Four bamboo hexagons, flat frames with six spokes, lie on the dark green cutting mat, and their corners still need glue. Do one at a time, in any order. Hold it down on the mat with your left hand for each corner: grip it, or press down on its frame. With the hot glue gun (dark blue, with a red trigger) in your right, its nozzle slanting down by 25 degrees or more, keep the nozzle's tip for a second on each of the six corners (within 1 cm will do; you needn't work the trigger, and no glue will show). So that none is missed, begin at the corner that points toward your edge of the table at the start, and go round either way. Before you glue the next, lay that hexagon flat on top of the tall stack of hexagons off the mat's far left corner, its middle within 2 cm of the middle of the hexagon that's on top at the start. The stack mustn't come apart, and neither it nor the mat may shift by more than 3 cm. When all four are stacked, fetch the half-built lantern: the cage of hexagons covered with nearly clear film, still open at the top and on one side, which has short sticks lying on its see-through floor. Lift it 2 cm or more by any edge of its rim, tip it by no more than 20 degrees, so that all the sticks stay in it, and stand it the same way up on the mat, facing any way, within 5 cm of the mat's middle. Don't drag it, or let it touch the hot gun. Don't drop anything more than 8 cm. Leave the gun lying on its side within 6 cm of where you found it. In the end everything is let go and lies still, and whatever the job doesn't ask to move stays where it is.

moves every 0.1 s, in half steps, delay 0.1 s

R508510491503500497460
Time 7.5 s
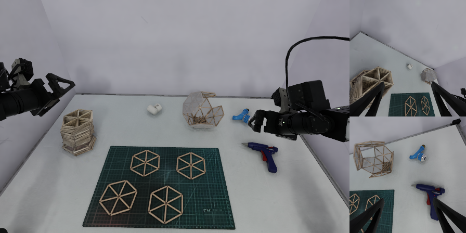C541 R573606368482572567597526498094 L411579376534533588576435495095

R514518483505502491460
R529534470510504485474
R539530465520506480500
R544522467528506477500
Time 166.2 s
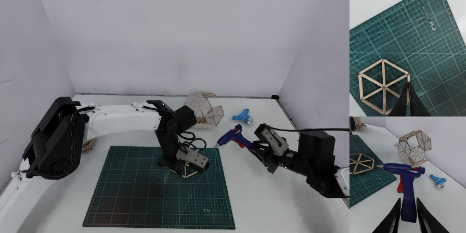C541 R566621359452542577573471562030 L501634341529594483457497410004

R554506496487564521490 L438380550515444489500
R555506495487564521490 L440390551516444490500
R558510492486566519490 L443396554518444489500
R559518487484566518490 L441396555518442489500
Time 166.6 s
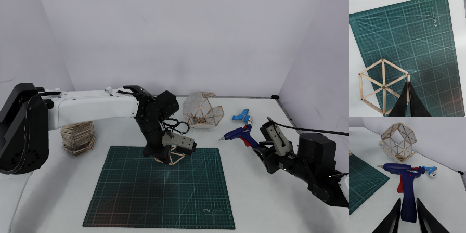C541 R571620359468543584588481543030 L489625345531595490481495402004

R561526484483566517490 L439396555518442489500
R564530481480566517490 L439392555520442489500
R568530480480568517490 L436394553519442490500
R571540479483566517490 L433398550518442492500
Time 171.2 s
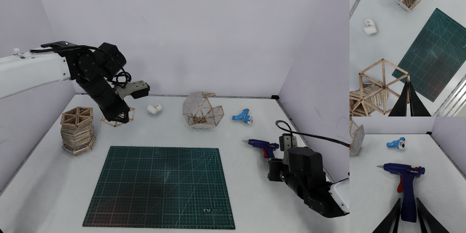C541 R588637354508556583600497492030 L458598362528593522557502418004

R500520503509500502490 L433498522501488498500
R498502506509500502490 L425492525503488497500
R500502503 L425482525505490497500
L428472525510492495500
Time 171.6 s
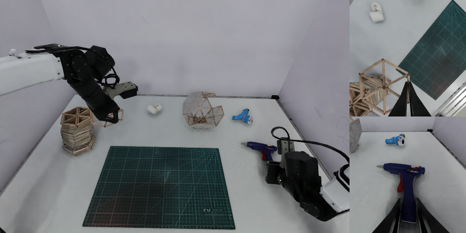C541 R588640355508553584600498492030 L445602367524595521565500424004

R501502496 L431468522511492496500
R502502494 L431468522511492496500
R502502494 L429470523511492496500
R501502496500500500531 L429472523511492496500
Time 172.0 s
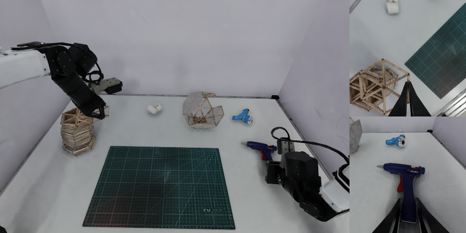C541 R588640355508553585600498492030 L433601371522595524572501430004

R501502496500500500531 L429474523511492496500
R500502497500500500529 L431474522511494496500
R501504496 L432476523510494498500
R501490496 L450502518510498498500
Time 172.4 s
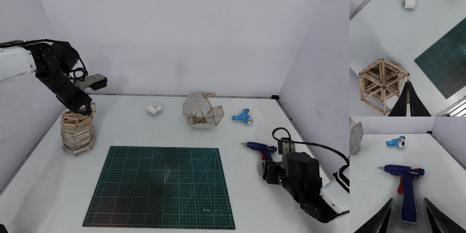C541 R588639355508552585600499492059 L420601375520594527578502437004

R501474493 L470526513510500498500
R498446493497498497500 L493532508508506497500
R497426492 L505520507508506497500
R486428501493488486485 L507498514513506498500
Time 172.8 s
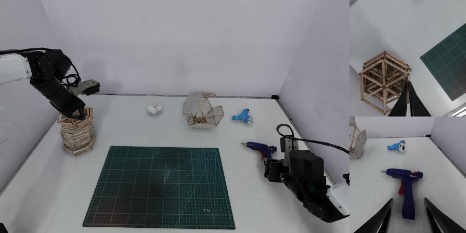C541 R588631355507549587600500492059 L416608375519595526579501439004

R475438513488478477485 L505498512513506498500
R466458524485466466489 L505496507510506498500
R459468528484458460500 L503492503507506498500
R453464533489452458500 L504490498504506498500
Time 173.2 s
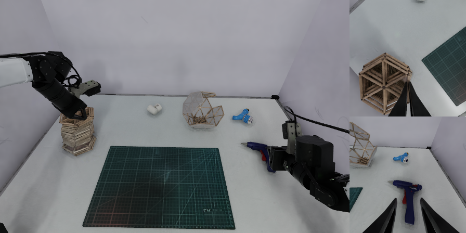C541 R585621359503548587600490502045 L416609377519594529579503439004

R450454539494450458500 L504490498504506498500
R449450543496450459500 L504490498504506498500
R452450543496450459500 L504490498504506498500
R450454542494450458500 L503490497504504498515
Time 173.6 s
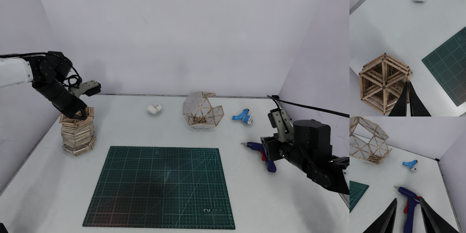C541 R578612366492548587594473523045 L416609377520594529578503438004

R450454542494450458500 L503492497504502498515
R448456542494448458500 L501488498504502498512
R446460543496448459500 L500480503
R445462545496448459500 L500464506
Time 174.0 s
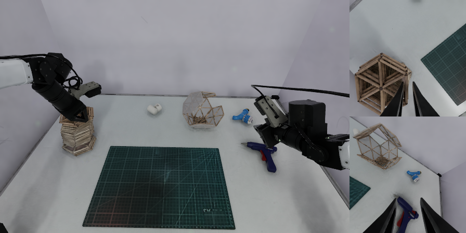C541 R571604374483550585580457542045 L417609376521593529577502436019

R441464547496450459500 L499454504
R437466548497450460500 L497432495
R434468549497450460500 L495416485507498501500
R430474547497450463500 L487424457510498501500
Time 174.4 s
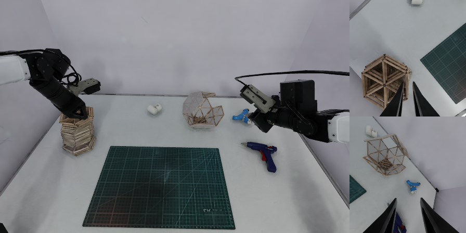C541 R563598384475553581561444556045 L417604376521593530577503436019

R428478546496452465500 L484440433514498502500
R422480544495452466500 L479458418516498500500
R421482542495454466500 L478478415514498502500
R422482541495454466500 L478484428517498502500
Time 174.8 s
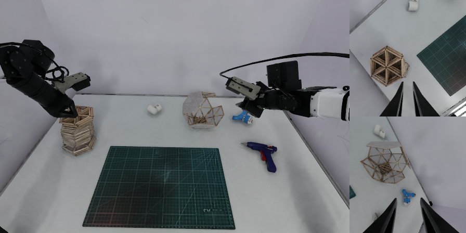C541 R554594395469557576540435565045 L414596363522590537577507437019

R423484539495456469500 L480488435518500500500
R443492520494466476500 L486490461514500502500
R447496512493468478500 L488488465513500501500
R451500508491470479500 L491490471513500501500
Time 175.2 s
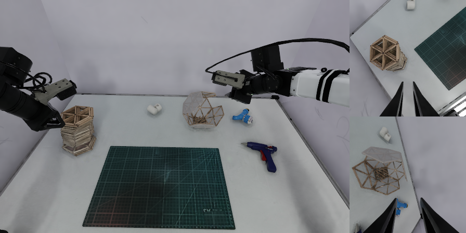C541 R546592403465561571522431569045 L412593353522587545577513438019

R449494516494470482500 L489500464510498501500
R458496506493476486500 L491494477507498501500
R466510497492482491500 L497492495
R468514494492486493500 L496500507
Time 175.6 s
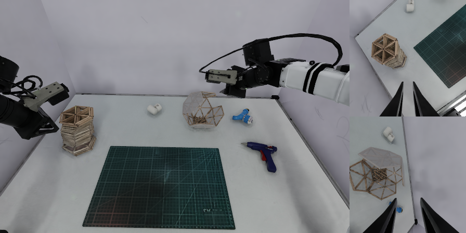C541 R542592408464564568511430571045 L410592348521585549577516438019

R469514497494486495500 L498506509
R467510498495488496500 L498506509
R470506498497488497500 L498506509
R470500498498490499500 L498506509
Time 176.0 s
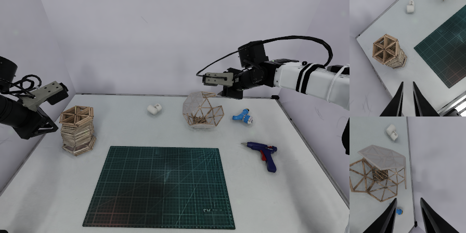C541 R540595409464566566507431572045 L410592348521585549577516438019

R472500499497490500500 L499504507
R470498501497490500500 L498500506
R473496498497490500500 L497496503
R475494492497492500500 L499496502
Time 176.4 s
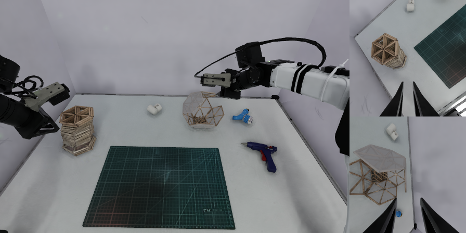C541 R539597411463566566506431572045 L410593348521585548577515438019

R478492486497492500500 L499496502
R478490486497492500500 L499496502
R479490487497492500500 L499496502
R479490487497492500500 L499496502
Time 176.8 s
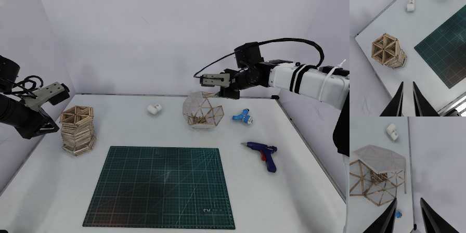C541 R539597411463566566505431572045 L410593348521585548577515438019

R484492488497494500500
R489498491 L499496502
R497504495
hold
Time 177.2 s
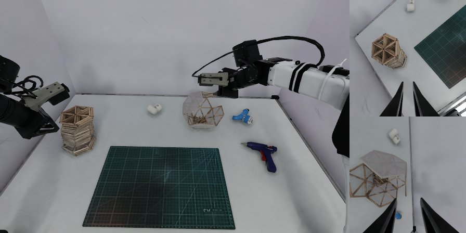C541 R536596409461567564503432573045 L410593348521585548577515438019

hold
hold
hold
hold
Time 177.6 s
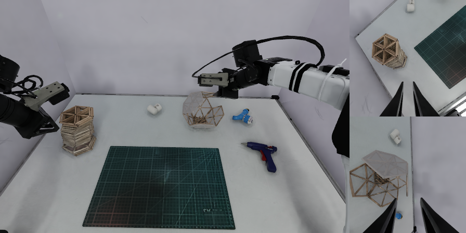C541 R536596409461567563503432574045 L410593349521585548577516438019

hold
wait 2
R488514514
R478530526
R475538531502498501500
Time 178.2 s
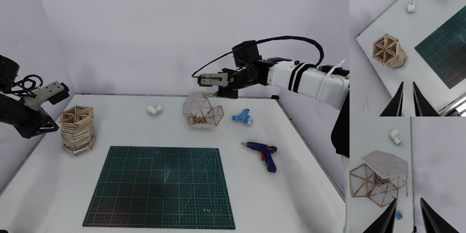C541 R536597411461567563503432574045 L410593349521585548577516439019

R478536528
R481522525
R479504527506500502500
R478500528507500504500
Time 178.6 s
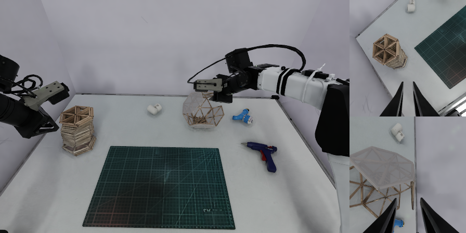C541 R533605414462569562502434575045 L410593349521585548577516439019

R478506526506500502500
R486508517
R491504511
R495496506
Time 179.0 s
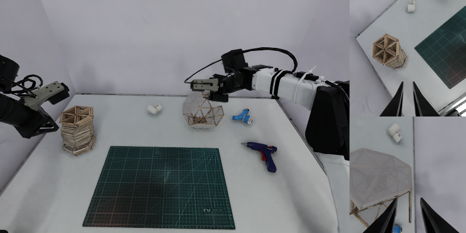C541 R531607417461568562502434575045 L410593349521585548577516439019

R496488505
R496490505506502502476
R497492503503502503476
R500494503502502501484
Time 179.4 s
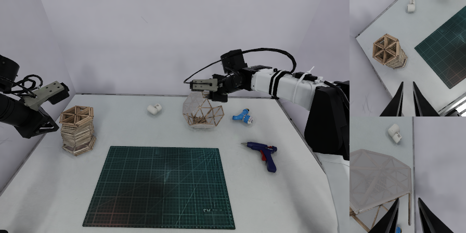C541 R530606418460566563502432573022 L410593349521585548577516439019

R504498498
R506500500
R504500498
R504500498500502500489
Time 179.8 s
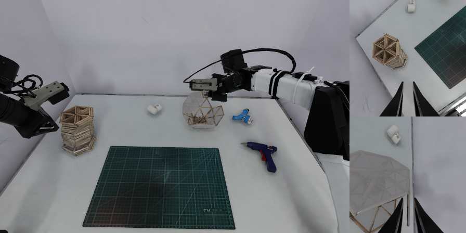C541 R530606418460566563502432573021 L410593349521585548577516439019

R504500498500502500489
R504500498500502500493
hold
hold
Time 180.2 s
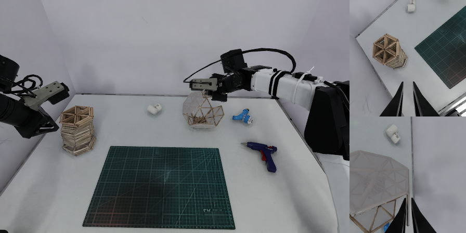C541 R530606418460566564503432573010 L410593349521585548577516439019

hold
R501496498500500500491
R500496497500500500491
R502500494
